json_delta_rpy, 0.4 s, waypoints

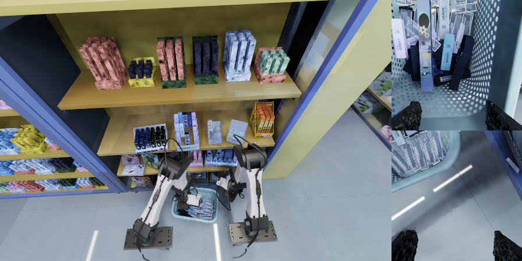R 237 -188 262, 11 17 -98, 82 -57 0, 63. L 200 81 217, -8 -9 -99, -98 18 7, 55. Camera -103 1 1325, 63 -1 -78, -4 -100 -3

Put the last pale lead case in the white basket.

{"right": {"position": {"x": 2.3, "y": 0.6, "z": 0.9}, "rotation": {"roll": 0.0, "pitch": -0.5, "yaw": 0.1}, "grip": 0.68}, "left": {"position": {"x": 2.8, "y": -3.8, "z": 46.3}, "rotation": {"roll": -7.3, "pitch": -2.2, "yaw": -0.1}, "grip": 0.69}}
